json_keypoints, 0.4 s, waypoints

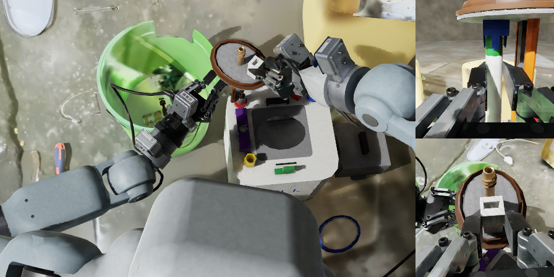R 452 -8 558, 39 66 -65, 86 -51 -1, 22. L 479 53 473, 85 -51 13, -52 -85 2, 17. Camera -5 9 1450, 32 5 -95, 16 -99 0
{"right": {"points": [405.2, -87.0, 635.7, 433.7, 2.7, 558.4, 469.8, -18.8, 558.1]}, "left": {"points": [377.0, 114.1, 457.9, 469.4, 37.0, 473.8, 488.3, 68.2, 472.9]}}

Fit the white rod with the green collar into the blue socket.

{"right": {"points": [424.3, -96.5, 635.6, 451.0, -7.9, 558.5, 469.4, -15.9, 558.4]}, "left": {"points": [386.1, 127.9, 461.8, 473.0, 46.2, 478.2, 485.5, 61.8, 477.8]}}
